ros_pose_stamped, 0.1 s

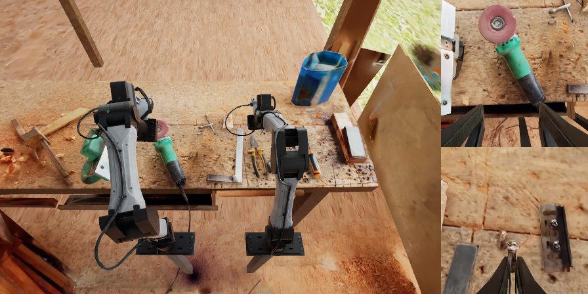R 525 -161 63, 58 8 -81, 13 -99 -1, 8. L 278 243 300, 45 1 -89, -1 -100 -1, 51. Camera -184 4 918, 56 0 -83, 0 -100 1
right_pose: {position: {x: 0.5248, y: -0.1614, z: 0.0630}, orientation: {x: -0.949, y: -0.061, z: -0.307, w: 0.023}}
right_gripper: {position: 0.0084}
left_pose: {position: {x: 0.2776, y: 0.2426, z: 0.2999}, orientation: {x: -0.972, y: 0.007, z: -0.234, w: 0.005}}
left_gripper: {position: 0.0511}

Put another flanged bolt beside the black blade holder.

right_pose: {position: {x: 0.5423, y: -0.1739, z: 0.0457}, orientation: {x: -0.940, y: -0.077, z: -0.330, w: 0.030}}
right_gripper: {position: 0.0000}
left_pose: {position: {x: 0.2776, y: 0.2426, z: 0.2999}, orientation: {x: -0.972, y: 0.007, z: -0.233, w: 0.004}}
left_gripper: {position: 0.0513}
